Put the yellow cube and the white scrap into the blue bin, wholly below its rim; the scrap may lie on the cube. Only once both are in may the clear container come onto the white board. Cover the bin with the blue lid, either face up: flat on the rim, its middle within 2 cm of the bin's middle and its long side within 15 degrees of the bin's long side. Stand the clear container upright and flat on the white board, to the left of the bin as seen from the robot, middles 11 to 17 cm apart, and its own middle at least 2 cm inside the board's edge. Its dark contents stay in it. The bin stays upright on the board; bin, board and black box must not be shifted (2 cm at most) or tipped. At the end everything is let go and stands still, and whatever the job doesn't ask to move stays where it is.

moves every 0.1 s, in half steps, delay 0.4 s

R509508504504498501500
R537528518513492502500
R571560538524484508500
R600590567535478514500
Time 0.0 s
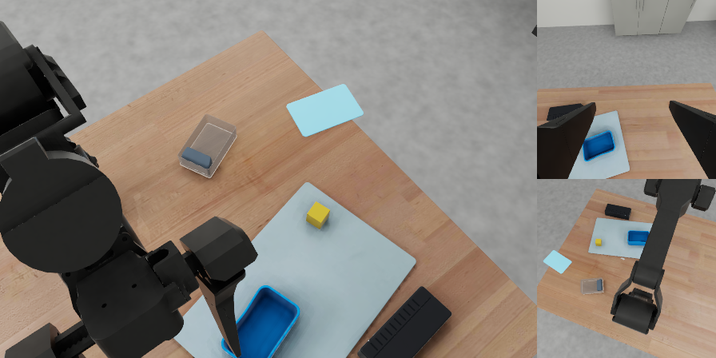C562 R489606263543567439419499442087

R611610595542476521500
R609624624546474529500
R597630647542474537500
R575632663537474540500
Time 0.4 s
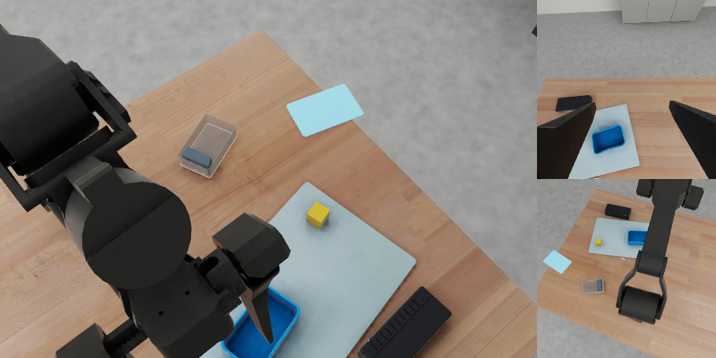C562 R498615268544575451423502436087

R551624665529476544500
R524610655522480544500
R505588634514484538500
R495564601508486529500
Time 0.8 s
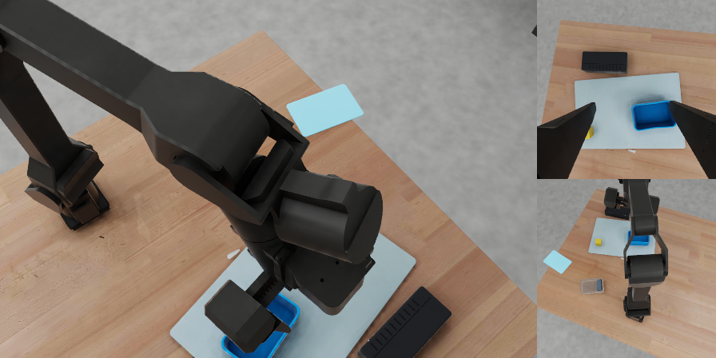C562 R519640294530594482434507425087

R496538559502492517500
R498514523500498507500
R501500506
hold
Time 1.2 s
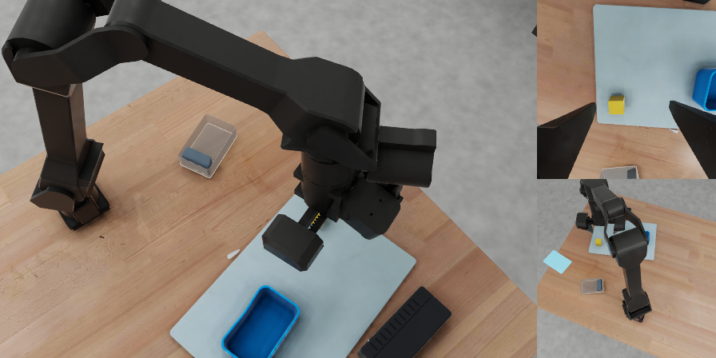C562 R523659320506600497443501418087

hold
hold
R502506501
R500512500501504498500
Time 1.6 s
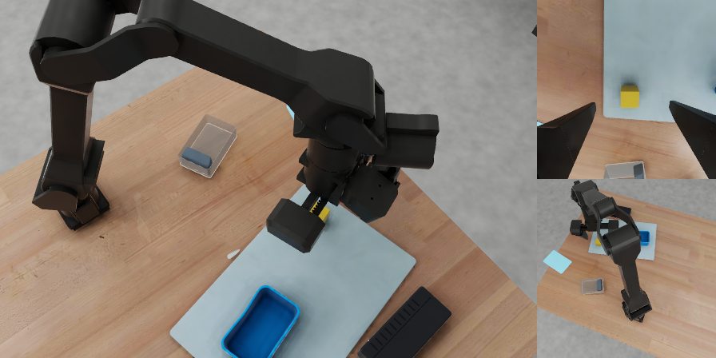C562 R522663328498600498446498416087

R500516503
R500514503501504498500
R500512503
R500512503498504499500
R500506500
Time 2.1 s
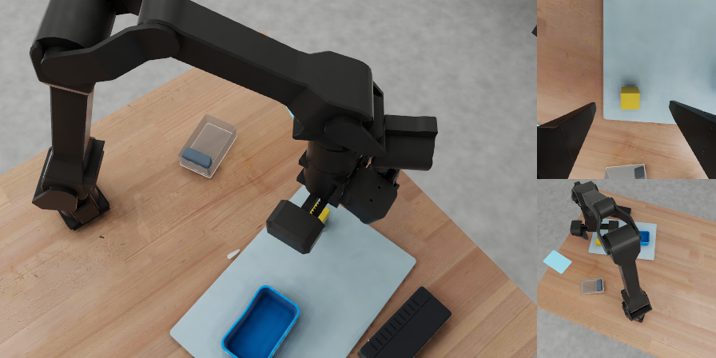C562 R522665328499600498445498417087

R499508502500500500461
R500508500500500500461
R500508500500500500475
R499510502
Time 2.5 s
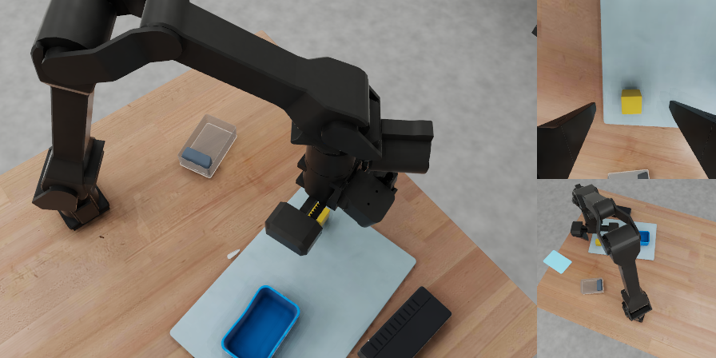C562 R522667328500600498443499418087

R499510502500500500508
R500510500
R500510500
R500510500
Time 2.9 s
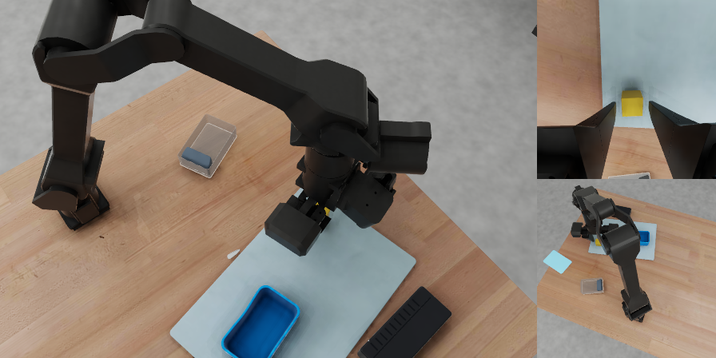C562 R522668328500600498443499418044

R500510500
R500508500
R499506502
R500502500500500500467
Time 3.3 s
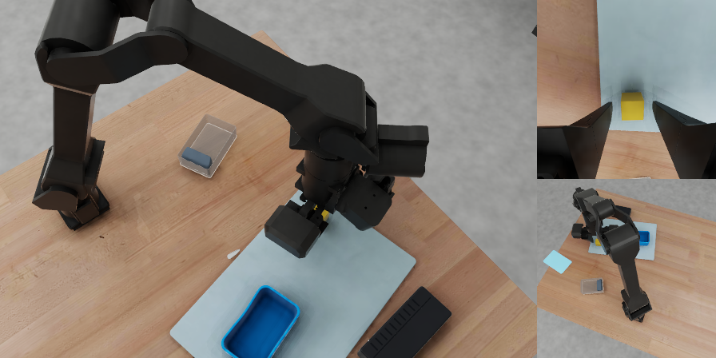C562 R522670328500600498443499418047

R500502500502500501467
R500500500500500500481
R500500500500500500494
R500500500500500500494
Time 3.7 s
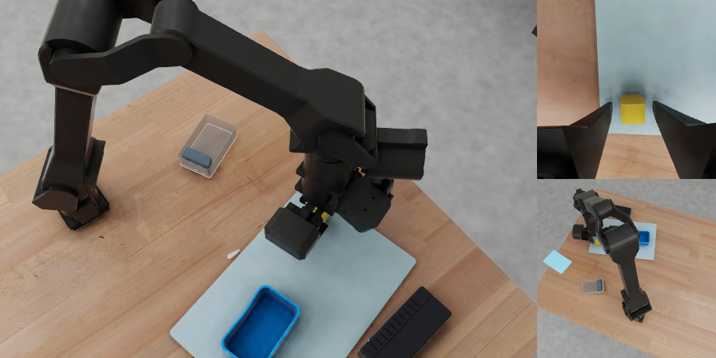C562 R522671328500600498443499418040

R500500500500500500494
R500500500500500500504
hold
hold
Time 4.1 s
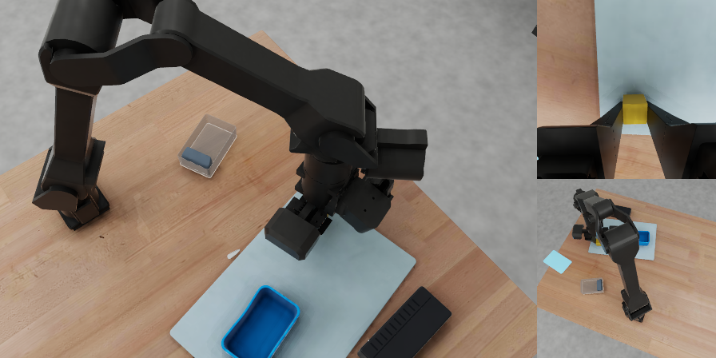C562 R522671328500600498443498418020

hold
R500482500
R502440501
R499408502
R496418499
R496460499
R500490500
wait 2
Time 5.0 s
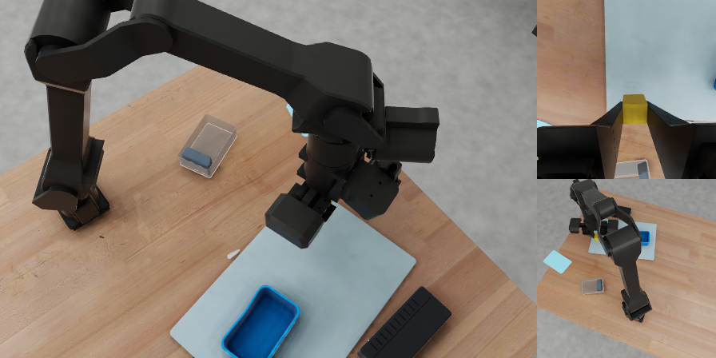C562 R522660328500600498443498418020

hold
R498500486
R490504450
R475510404
R457512368
R439514355499498502500
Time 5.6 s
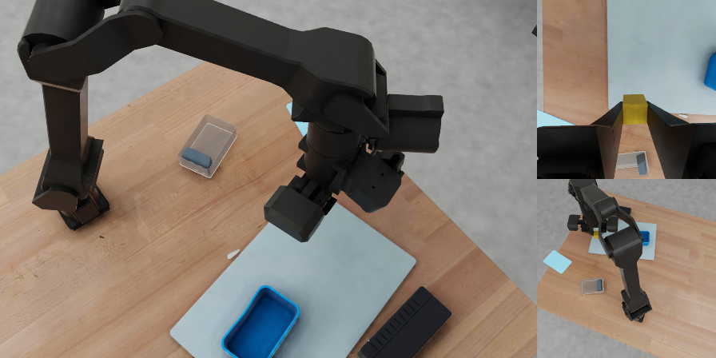C562 R522657328500600498442498418020

R424516361
R419514377
R428510406
R451506446499500502500
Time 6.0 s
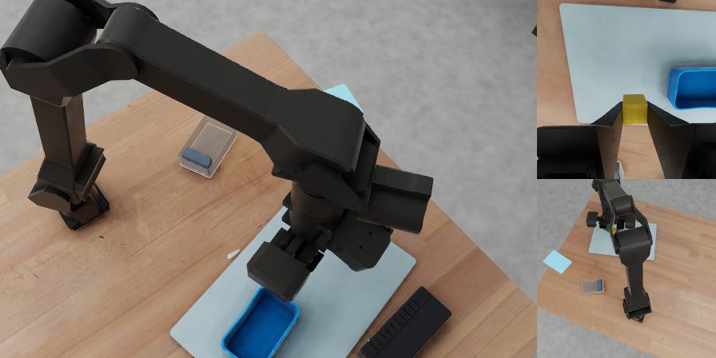C562 R516658308500600499442499418020

R480504480499500502490
R497502498500500500504
hold
hold
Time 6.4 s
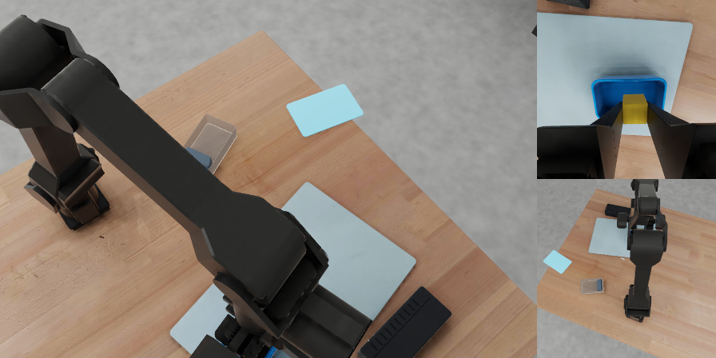C562 R502661286499600499443499418020

hold
hold
R499506502
R499514502
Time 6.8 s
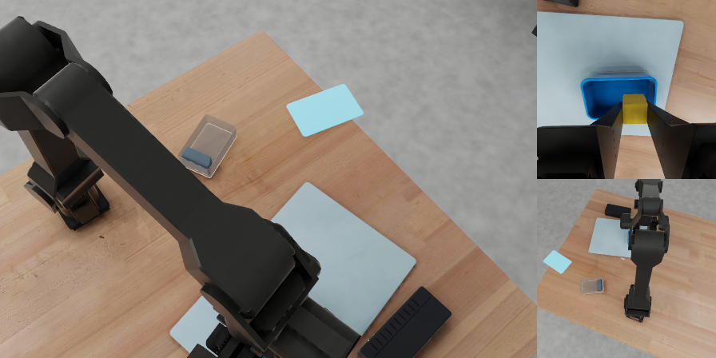C562 R500661284499600499443499418020

R502518501500500500490
R501516498
R500514500500500500504
R500512500
R502510501
R500512500
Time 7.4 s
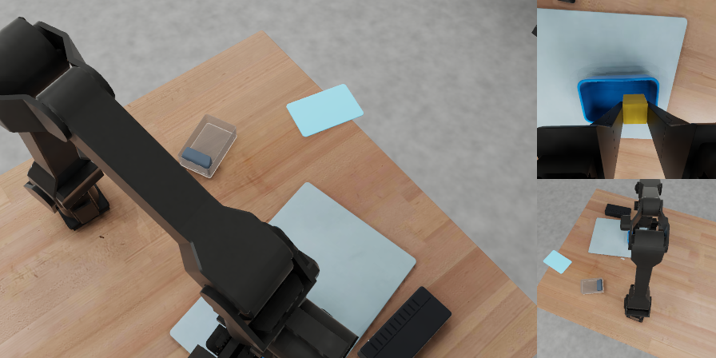C562 R500663284500600499443499418020

R500512500
R500510500
R499510502
R500510500
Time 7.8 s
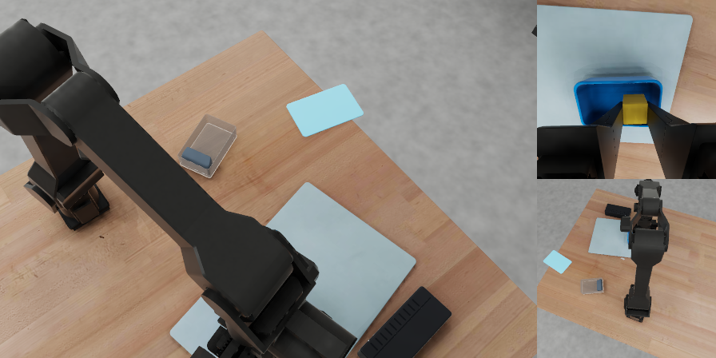C562 R500666285500600499443499418020

R500510500
R500510500
R499510502
R500510500
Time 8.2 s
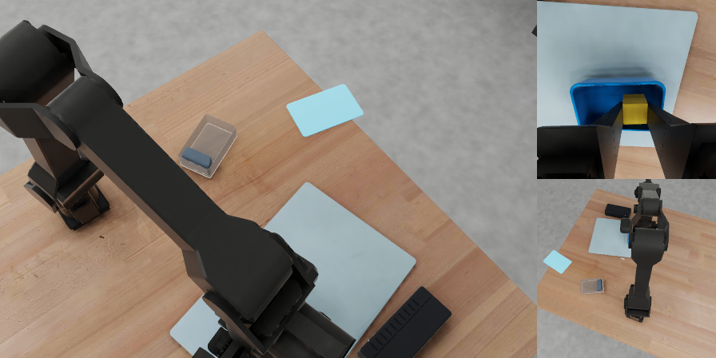C562 R500668285500600499443499418020

R500510500
R500506500
hold
hold
